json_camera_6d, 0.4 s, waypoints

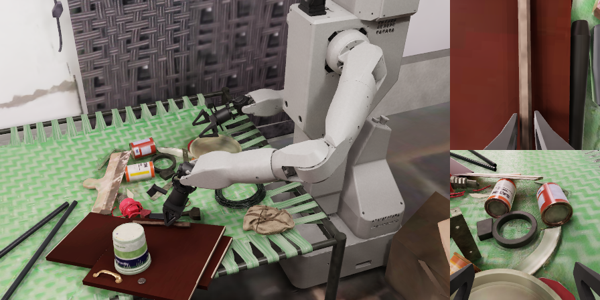R -111 -86 2226, -87 48 -4, -34 -54 77, 89. L -196 246 1838, -38 82 44, 21 -38 90, 16. Camera 1314, 0 -83 -56
{"right": {"position": [-0.111, -0.086, 2.226], "rotation": [-0.348, -0.686, -0.639, -0.337, -0.544, 0.768], "gripper": 0.089}, "left": {"position": [-0.196, 0.246, 1.838], "rotation": [-0.903, -0.430, 0.026, 0.209, -0.383, 0.900], "gripper": 0.016}}

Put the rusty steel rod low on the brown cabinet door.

{"right": {"position": [-0.111, -0.086, 2.226], "rotation": [-0.348, -0.686, -0.639, -0.337, -0.544, 0.768], "gripper": 0.089}, "left": {"position": [-0.193, 0.261, 1.842], "rotation": [-0.905, -0.425, 0.031, 0.210, -0.381, 0.900], "gripper": 0.000}}
